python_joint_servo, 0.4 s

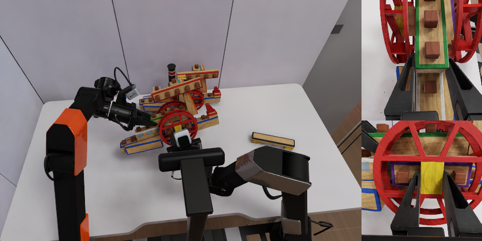R joints 67 110 -48 -57 -59 -5, 302 -3 172, 99 14 -8, 15 -98 14, 24. L joints -15 120 -107 54 -64 43, 354 78 170, -10 -91 -41, -92 -7 38, 31. Camera -175 45 830, 62 -7 -78, -11 -99 0
right.servo_j([1.167, 1.912, -0.832, -1.002, -1.028, -0.080])
right.gripper.move(0.024)
left.servo_j([-0.270, 2.089, -1.872, 0.939, -1.123, 0.759])
left.gripper.move(0.031)

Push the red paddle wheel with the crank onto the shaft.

right.servo_j([1.159, 1.915, -0.840, -0.996, -1.024, -0.074])
right.gripper.move(0.000)
left.servo_j([-0.280, 2.084, -1.877, 0.959, -1.131, 0.755])
left.gripper.move(0.000)
